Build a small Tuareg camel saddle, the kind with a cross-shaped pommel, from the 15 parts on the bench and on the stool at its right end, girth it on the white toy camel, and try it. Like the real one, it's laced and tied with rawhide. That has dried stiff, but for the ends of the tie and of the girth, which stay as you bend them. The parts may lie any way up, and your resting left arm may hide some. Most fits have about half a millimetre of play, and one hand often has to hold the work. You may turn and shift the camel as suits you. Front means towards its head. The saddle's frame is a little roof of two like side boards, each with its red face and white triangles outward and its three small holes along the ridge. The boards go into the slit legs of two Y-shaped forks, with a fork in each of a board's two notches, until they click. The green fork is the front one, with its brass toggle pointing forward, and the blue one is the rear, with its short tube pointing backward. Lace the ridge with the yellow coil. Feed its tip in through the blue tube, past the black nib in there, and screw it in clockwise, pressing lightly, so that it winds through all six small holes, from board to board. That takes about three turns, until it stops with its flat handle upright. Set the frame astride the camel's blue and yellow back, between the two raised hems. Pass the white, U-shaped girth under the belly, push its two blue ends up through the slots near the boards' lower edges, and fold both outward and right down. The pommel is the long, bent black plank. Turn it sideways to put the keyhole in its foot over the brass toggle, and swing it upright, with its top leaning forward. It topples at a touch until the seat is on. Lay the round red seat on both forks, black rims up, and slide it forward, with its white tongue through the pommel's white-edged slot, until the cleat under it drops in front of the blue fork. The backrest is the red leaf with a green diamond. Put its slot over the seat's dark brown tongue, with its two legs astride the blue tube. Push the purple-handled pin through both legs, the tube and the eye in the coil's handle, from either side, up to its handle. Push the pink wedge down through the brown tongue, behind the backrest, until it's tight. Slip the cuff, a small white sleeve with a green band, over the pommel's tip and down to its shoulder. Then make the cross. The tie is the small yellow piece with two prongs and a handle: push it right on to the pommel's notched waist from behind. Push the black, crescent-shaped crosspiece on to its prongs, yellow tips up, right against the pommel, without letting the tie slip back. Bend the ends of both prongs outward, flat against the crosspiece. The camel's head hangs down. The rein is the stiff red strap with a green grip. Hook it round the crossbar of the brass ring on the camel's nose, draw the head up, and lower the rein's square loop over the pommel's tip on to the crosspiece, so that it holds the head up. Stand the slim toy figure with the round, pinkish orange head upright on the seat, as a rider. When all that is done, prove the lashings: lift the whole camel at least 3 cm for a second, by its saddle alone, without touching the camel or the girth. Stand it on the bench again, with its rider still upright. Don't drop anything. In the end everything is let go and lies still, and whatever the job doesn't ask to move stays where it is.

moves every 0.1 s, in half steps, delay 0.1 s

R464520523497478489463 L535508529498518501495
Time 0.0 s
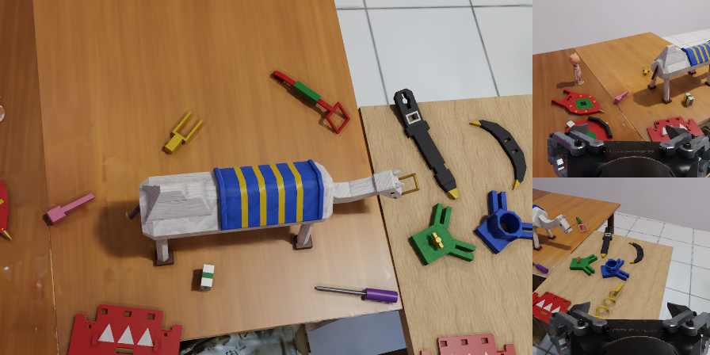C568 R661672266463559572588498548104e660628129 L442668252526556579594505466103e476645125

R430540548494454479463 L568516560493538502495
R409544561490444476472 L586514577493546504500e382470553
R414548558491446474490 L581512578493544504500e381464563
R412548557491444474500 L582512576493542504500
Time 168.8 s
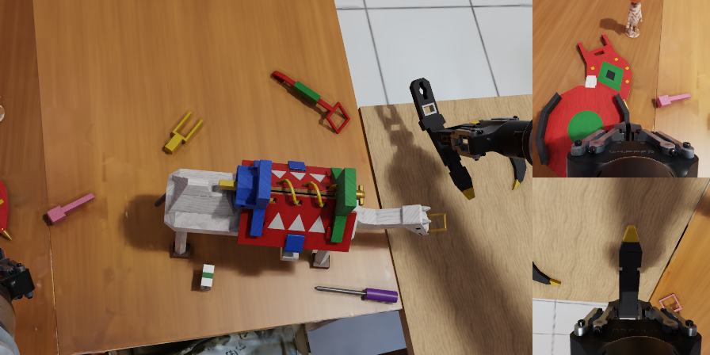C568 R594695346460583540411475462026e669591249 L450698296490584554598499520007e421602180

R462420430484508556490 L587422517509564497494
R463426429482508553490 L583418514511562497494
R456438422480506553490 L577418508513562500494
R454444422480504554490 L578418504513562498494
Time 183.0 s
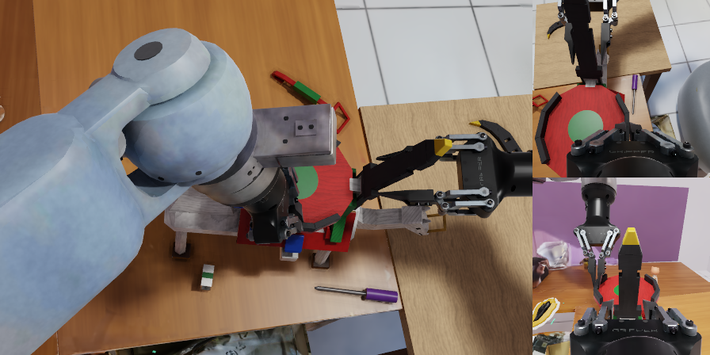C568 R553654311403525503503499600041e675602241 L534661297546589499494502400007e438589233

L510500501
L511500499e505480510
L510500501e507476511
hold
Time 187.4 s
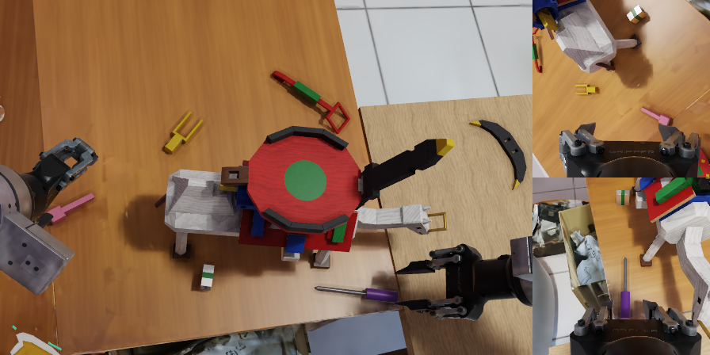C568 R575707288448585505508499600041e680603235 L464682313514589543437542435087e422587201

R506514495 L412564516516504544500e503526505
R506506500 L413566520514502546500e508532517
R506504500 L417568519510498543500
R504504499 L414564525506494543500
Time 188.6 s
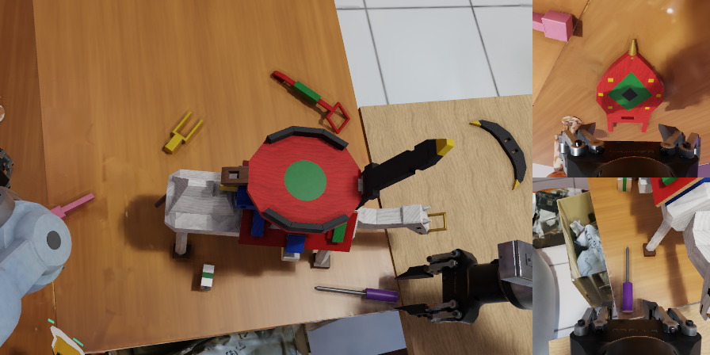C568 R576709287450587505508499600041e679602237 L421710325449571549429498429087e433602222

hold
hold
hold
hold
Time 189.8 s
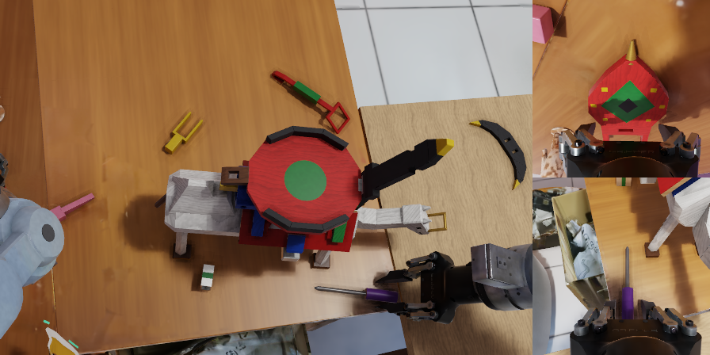C568 R571717288449586505509499600024e674606240 L417718328449571549430498429077e436607225

R502502499500500500477 L499498502500500500460
R504502499501500498486 L498498499502500501460
R504502499501500498486 L498498499502500501460
R504502499500500500486 L500500500500500500460
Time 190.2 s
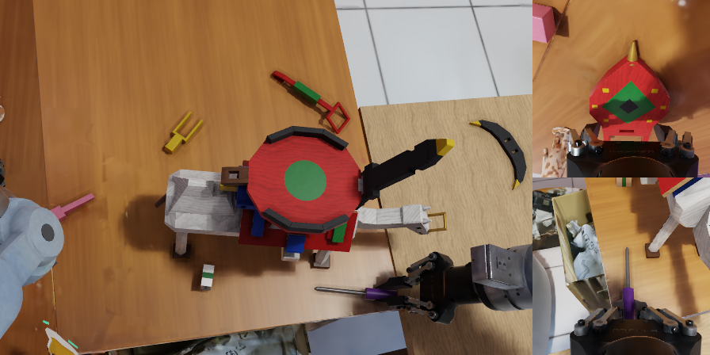C568 R571717288449586505508499600016e675606240 L417718328449571549430498429074e436606225

R504490499 L501486502
R502476501 L501472502
R498446501 L499442504
R495422503 L499424504
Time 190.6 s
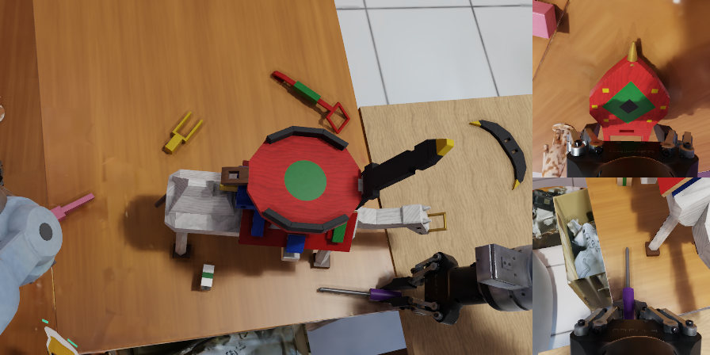C568 R572713287450586504509500600016e676605239 L417713327449571548430497429074e435604224

R494444507 L502446507
R493476504 L507478506
R496496499 L504500499
R496496499
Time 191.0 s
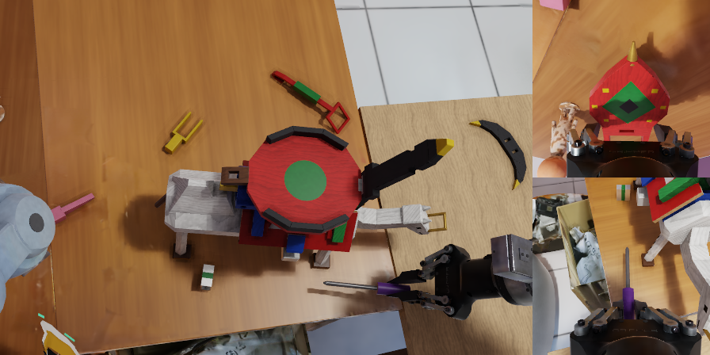C568 R572707288449586505509499600016e678602238 L417706328449571549430498429074e433601222

R496496499
R496496499
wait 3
R462482480485514516490 L530468482490496476490
R425464459468526532490 L562436466481492453490
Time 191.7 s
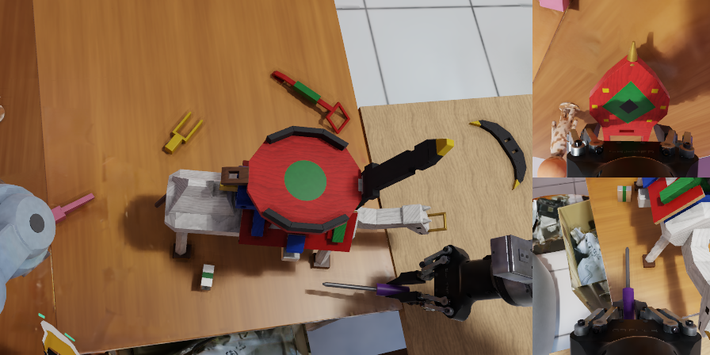C568 R569704287445584503513504599016e678603238 L420707324453576544430498428074e431598220

R416462454461528539490 L573396478485488445490
R420464462463530539490 L580396482485490445490
R427466470465532540490 L578404477484490447490
R431468471465530542490 L571402479486488450490
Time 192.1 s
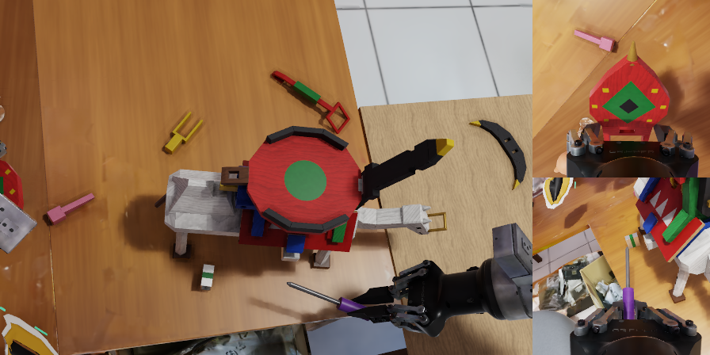C568 R551695279423564498528537589016e678610234 L435689317484595528440514421074e427590213

R438468477465532540490 L575406480485486452490
R442472483465534540490 L574408482485486452490
R442470483465534540490 L578412483485486452490
R444472486466534538490 L577416485485484452490
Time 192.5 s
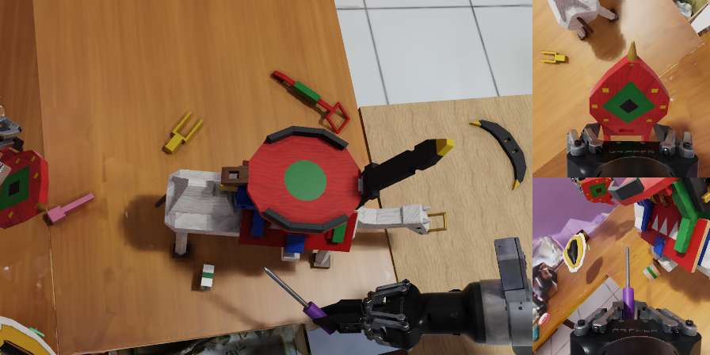C568 R539687276408539506532566568016e677619228 L452672311517597515454522414074e426587211

R447470489466536538490e490562455 L588426491485484452490
R449470489464536537490e487566452 L595436495483484451490
R451472490462536537490 L606454500479484450490
R452470494465538535490 L610472503477484450490
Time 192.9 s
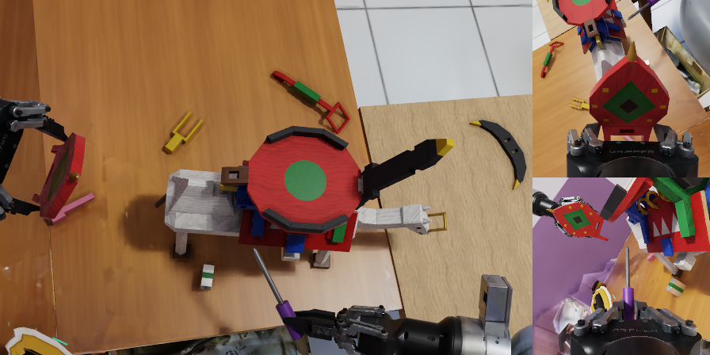C568 R529680277404517524526588540016e675630220 L473659308550586507474523406074e427588214

R452470494463536535490 L611496506477486451490
R450470492462536537490 L609512511475486451490
R452470494465536535490 L604528514473488457490
R453472490463532535490 L594536515476490462490
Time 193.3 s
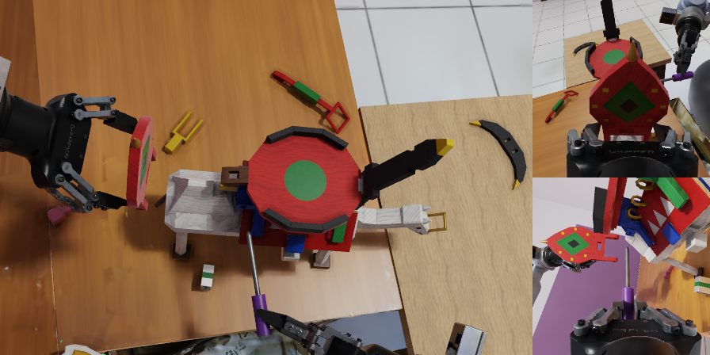C568 R520674277412503548508599510016e668642213 L496660310576565499489512401073e431594221

R471482493477518520490e464546458 L573530513482492470490
R489494495494506507490e486520475 L551528511486492477490e526524531
R503500503 L524514509493496489490e513506519
L503510503
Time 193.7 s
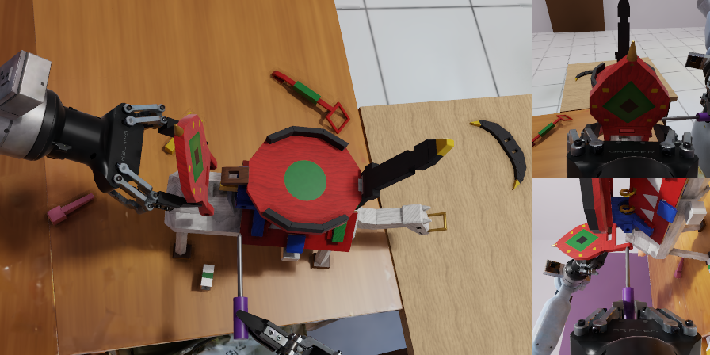C568 R517672277416500554500600500016e663649208 L507664312586551497494503400073e436600227

L499494504
L501494504
L501496502
L501496502
L501496502
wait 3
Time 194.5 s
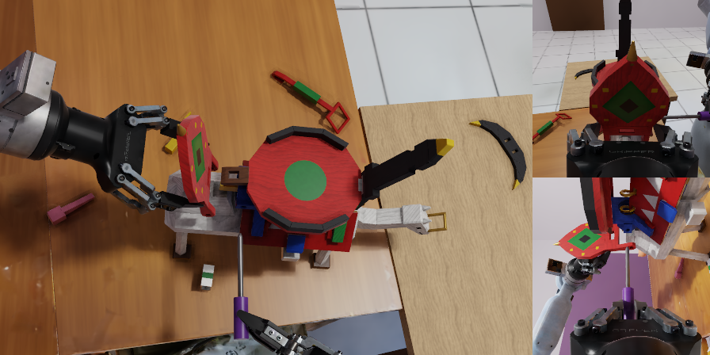C568 R517672277416500554500600500016e663649208 L507665312586552497494503400073e437600228

hold
L504500501
L510500501
L514500502499500498490
L515500500
L511502499
L509504498e499488504
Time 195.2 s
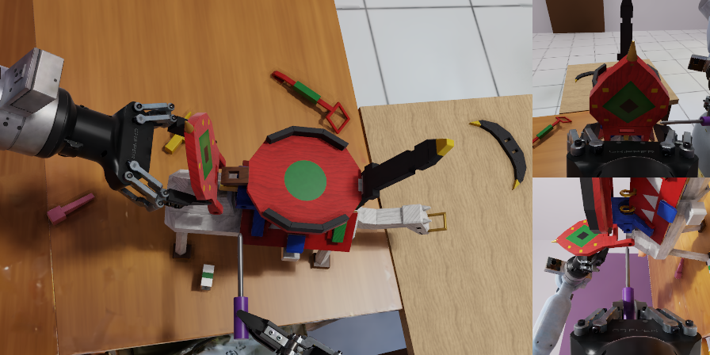C568 R517672277416500554500600500016e663649208 L510664313586551497495503400073e437600229

L507504498e499488504
L501504498
L501504498
hold
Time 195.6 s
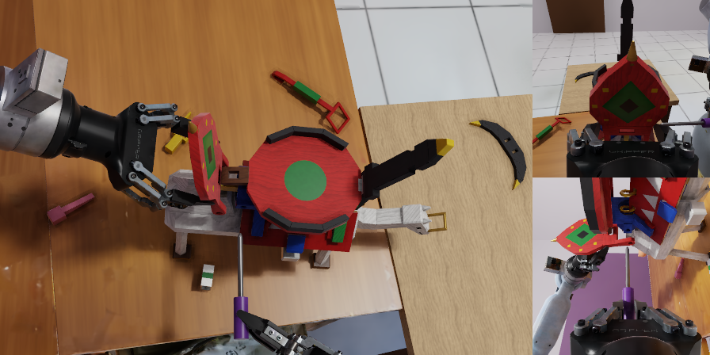C568 R517672277416500554500600500016e663649208 L511664313586551497494503400073e437599229

hold
hold
L502504499
L502504499
L502504499
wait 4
L502500499
L507498498
L509496498
L507496498
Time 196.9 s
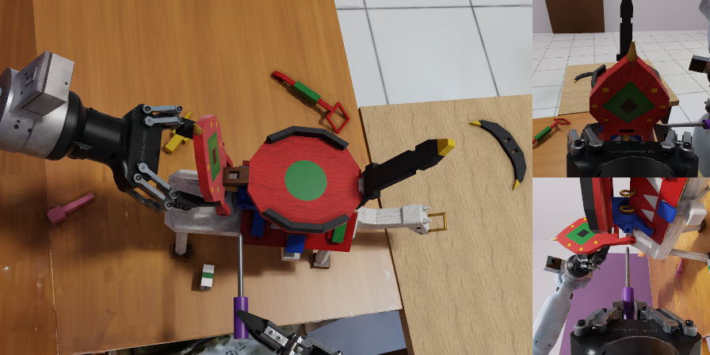C568 R517672277416500554500600500016e663649208 L512665312586551497495502400073e437599229

L509496498
L509496498
L506498500e498486501
L500500500
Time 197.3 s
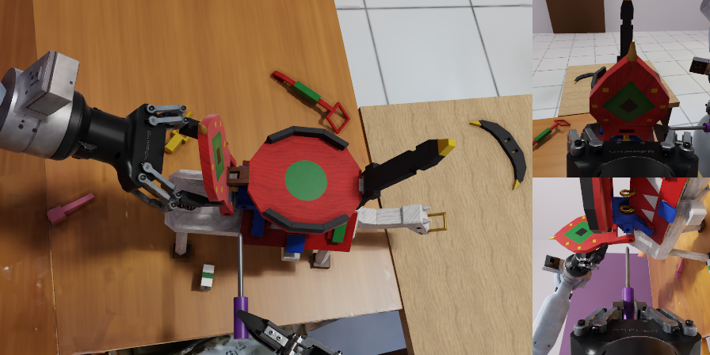C568 R517672277416500554500600500016e663649208 L513664312586550497495503400073e437599229

L500500500
hold
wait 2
L502498501
hold
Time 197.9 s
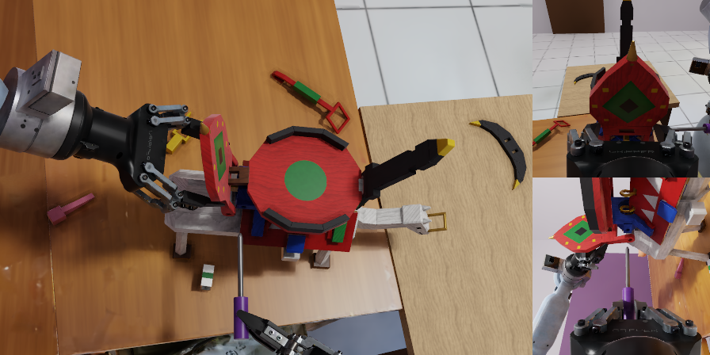C568 R517672277416500554500600500016e663649208 L513664312586551497495502400073e437597230

L502498499
hold
L501498498
L500498500
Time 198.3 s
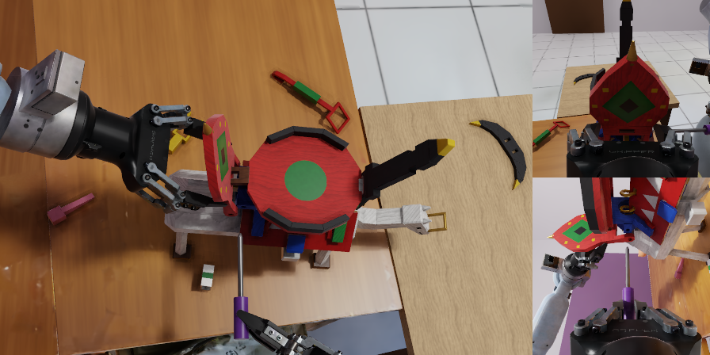C568 R517672277416500554500600500016e663649208 L514664312586551496494503400073e438597230

Le499486504
L499500502e501484504
L499500504
L501498502
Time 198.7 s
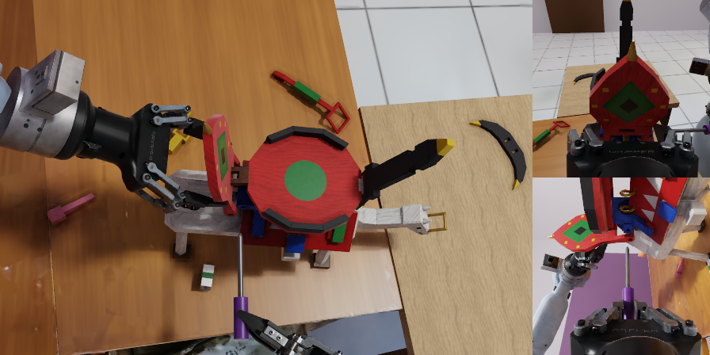C568 R517672277416500554500600500016e663649208 L514664312586551496494502400073e438596231

L502498501
L506498500
L508496500
L506498500
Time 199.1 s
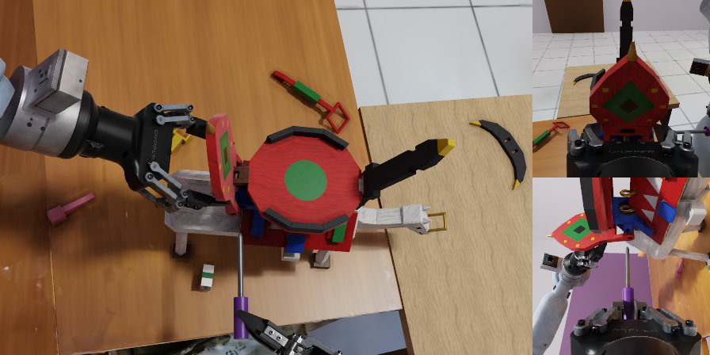C568 R517672277416500554500600500016e663649208 L515663312586551496494502400073e438595231

L506498500
L508496500
L506496500e499484504
L508496500e499484504
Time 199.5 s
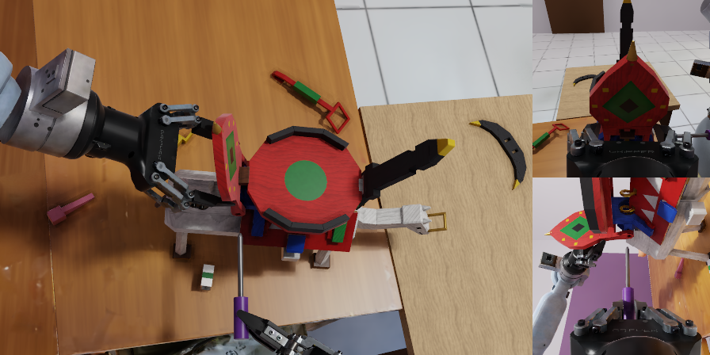C568 R517672277416500554500600500016e663649208 L516663312586551497495502400073e438595231

L509498498
L509496498
L504498499
hold
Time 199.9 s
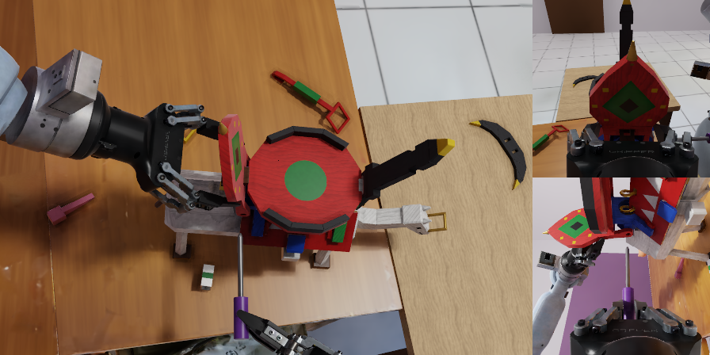C568 R517672277416500554500600500016e663649208 L518663312586551496494503400073e438593231

hold
hold
hold
L500498500
hold
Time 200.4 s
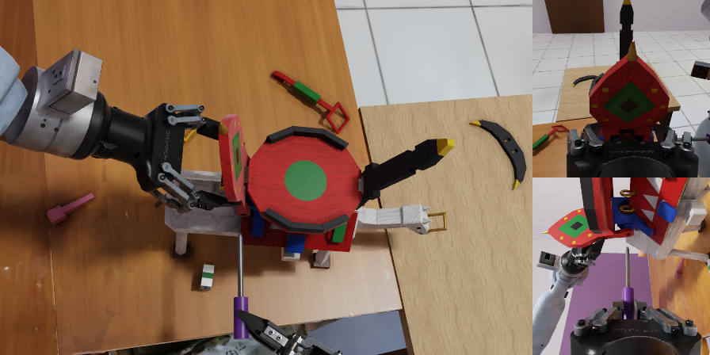C568 R517672277416500554500600500016e663649208 L518663312586551496494502400073e438593231

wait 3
R498500508
R497500516500504500490
R499500518
R499500510500504500490
R501502511
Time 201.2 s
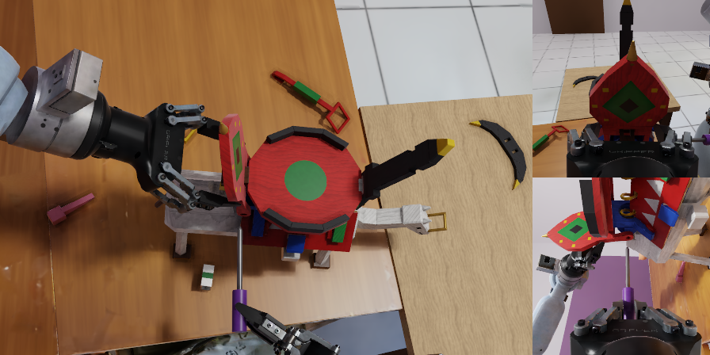C568 R516672279417499557500600500016e662650208 L518663312586551496494503400073e438593231

R499500510498504499490
R499502512
R497498512499504502490
R499500510
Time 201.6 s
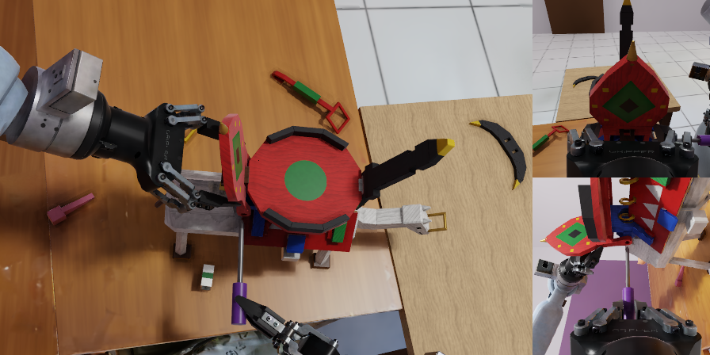C568 R516671281419500558500600500016e661650208 L518663312586551496494503400073e438593231

R501502504
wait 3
R501500504
R502500509
R500500513
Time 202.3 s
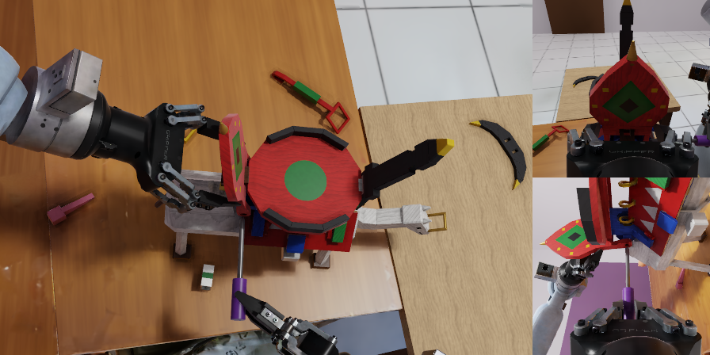C568 R516672282419500559499600500016e660651208 L518663312586551497494503400073e438593231

R500498513
R500498508
R500498508
R499500510
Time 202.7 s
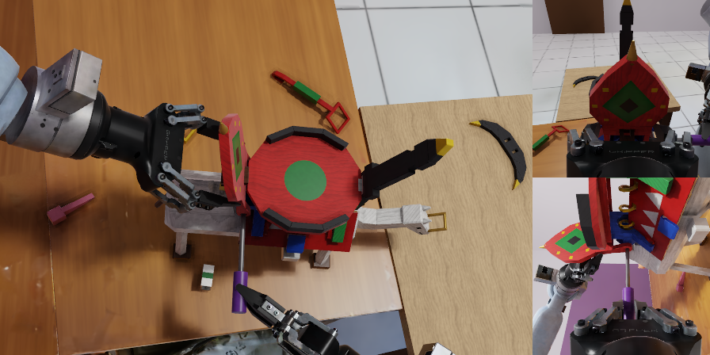C568 R516672284419499559499600500016e660651209 L518663312586551497495503400073e438593231

R501500511
R500500506
hold
hold
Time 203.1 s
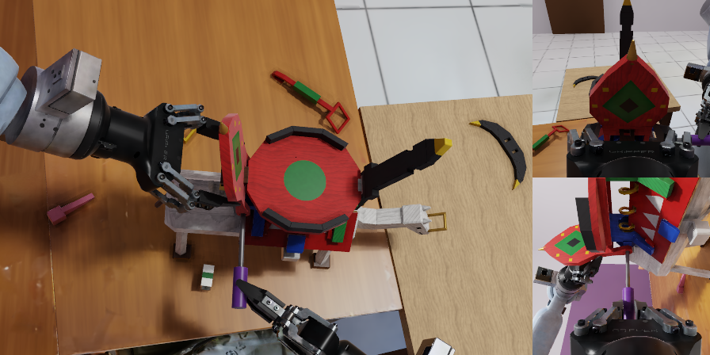C568 R516672285419499559499600500016e660651209 L518663312586551497495503400073e438593231

hold
L500500500500498500531
L500500500500498500531
L500500500500498500527
L499500502500500500510
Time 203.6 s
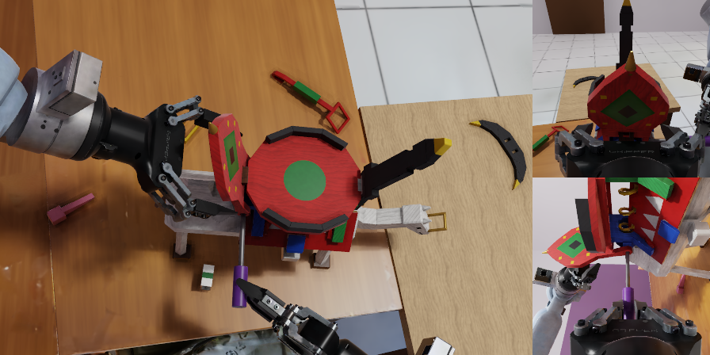C568 R516672286419500559499600500016e660651210 L518662312586551497495503400102e438593231

hold
hold
hold
hold
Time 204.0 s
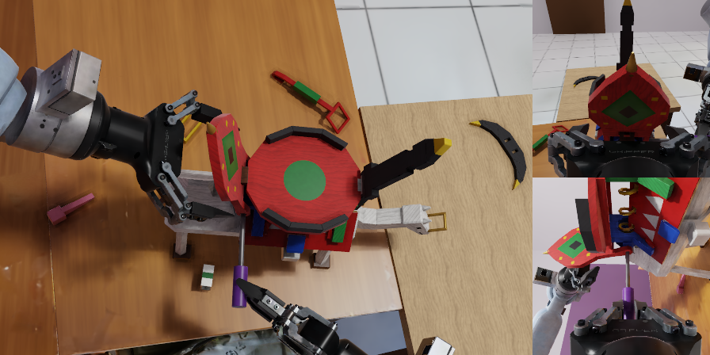C568 R516672286419500559499600500016e660651210 L518662312586551497495503400103e438593231

L502510501
L504518501
L504524499
L502522499
L501518498
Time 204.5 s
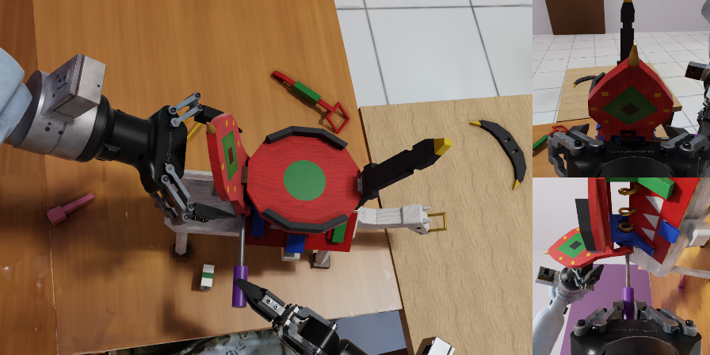C568 R516672286419500559499600500016e660651210 L519665312586550497495503400103e438594232

L501516498
L501518498
L501518498
L501516498
